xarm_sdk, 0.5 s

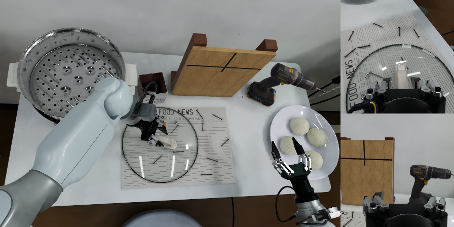R 449 -321 180, 99 13 -8, 13 -99 0, 80. L 492 56 63, -20 -56 -80, -94 34 0, 45. Camera 304 196 864, 33 -20 -92, -7 -98 18
right.set_servo_cartesian([448.7, -321.3, 179.9, -177.9, -85.5, 5.3])
right.set_gripper_position(758)
left.set_servo_cartesian([492.2, 56.0, 62.5, -179.7, -36.5, -110.0])
left.set_gripper_position(430)

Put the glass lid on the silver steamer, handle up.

right.set_gripper_position(273)
left.set_servo_cartesian([492.4, 58.0, 60.7, -179.7, -36.4, -110.1])
left.set_gripper_position(0)
